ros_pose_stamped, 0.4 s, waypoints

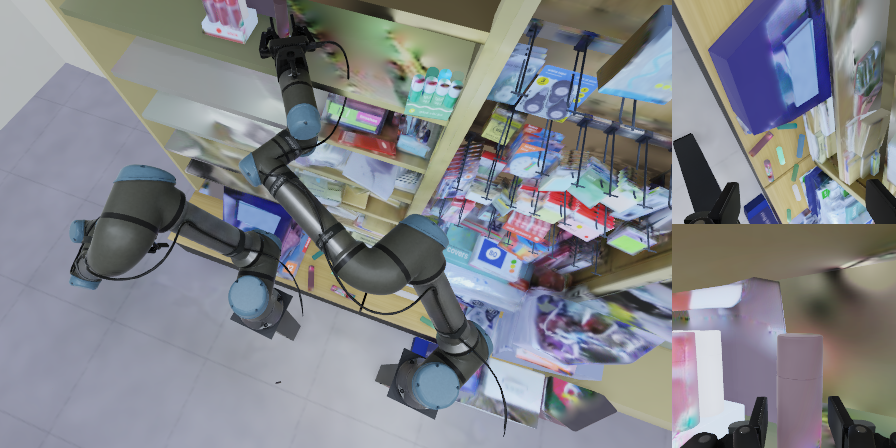R 613 433 1224, 81 58 10, 59 -81 -1, 47. L 100 740 586, 48 -42 -77, 81 -12 57, 88. Camera -68 -25 1875, 34 15 -93, 41 -91 0
right_pose: {position: {x: 0.6132, y: 0.4327, z: 1.2237}, orientation: {x: -0.640, y: -0.205, z: -0.704, w: 0.231}}
right_gripper: {position: 0.0472}
left_pose: {position: {x: 0.1002, y: 0.7403, z: 0.5861}, orientation: {x: 0.746, y: 0.574, z: 0.066, w: 0.332}}
left_gripper: {position: 0.0876}

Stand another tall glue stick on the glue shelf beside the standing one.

right_pose: {position: {x: 0.5890, y: 0.4150, z: 1.2429}, orientation: {x: -0.640, y: -0.205, z: -0.703, w: 0.231}}
right_gripper: {position: 0.0482}
left_pose: {position: {x: 0.1004, y: 0.7404, z: 0.5861}, orientation: {x: 0.746, y: 0.573, z: 0.066, w: 0.332}}
